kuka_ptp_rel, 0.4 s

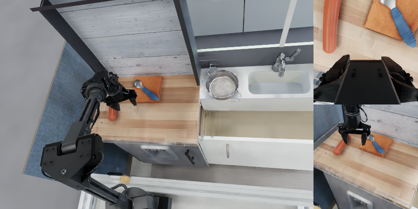R joints 14 7 21 2 61 -8, 292 71 80, -1 0 -100, 31 -95 -1, 50. Camera -6 -250 733, 39 29 -87, 10 -96 -27

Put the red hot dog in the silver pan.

PTP_REL {A1 6.85, A2 4.85, A3 -5.20, A4 -0.45, A5 -0.18, A6 15.38}
GRIP(50.2)
